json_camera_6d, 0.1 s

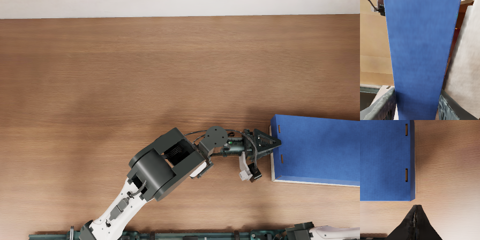R 615 151 710, -10 -14 99, 98 17 12, 0. L 266 72 826, 100 -2 -1, 2 44 90, 43. Camera 886, -1 -35 -94
{"right": {"position": [0.615, 0.151, 0.710], "rotation": [0.184, -0.976, -0.116, 0.978, 0.170, 0.124], "gripper": 0.000}, "left": {"position": [0.266, 0.072, 0.826], "rotation": [0.014, 0.899, -0.438, 0.022, 0.438, 0.899], "gripper": 0.043}}

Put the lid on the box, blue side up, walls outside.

{"right": {"position": [0.615, 0.151, 0.711], "rotation": [0.186, -0.976, -0.116, 0.977, 0.171, 0.125], "gripper": 0.000}, "left": {"position": [0.261, 0.081, 0.818], "rotation": [-0.017, 0.913, -0.409, -0.023, 0.408, 0.913], "gripper": 0.000}}
